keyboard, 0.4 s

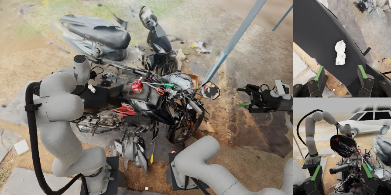R 458 662 403, -98 5 19, 19 0 98, 90. L -460 998 738, -18 96 19, 72 0 69, 80. Camera 1981, 0 86 51, 100 0 0

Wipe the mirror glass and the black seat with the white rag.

esc
